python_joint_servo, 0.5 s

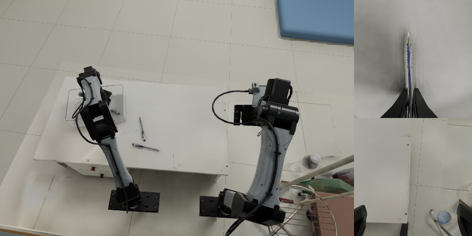R joints -12 77 98 -83 -6 -12, 278 -229 577, 48 1 -88, 4 -100 1, 98. L joints 26 143 126 -73 0 -46, 433 403 289, 0 0 -100, 95 -31 0, 7. Camera -104 16 1258, 46 2 -89, 6 -100 1
right.servo_j([-0.205, 1.341, 1.716, -1.456, -0.106, -0.213])
right.gripper.move(0.098)
left.servo_j([0.449, 2.500, 2.195, -1.271, 0.000, -0.799])
left.gripper.move(0.007)

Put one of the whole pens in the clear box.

left.servo_j([0.449, 2.497, 2.199, -1.270, 0.003, -0.796])
left.gripper.move(0.000)
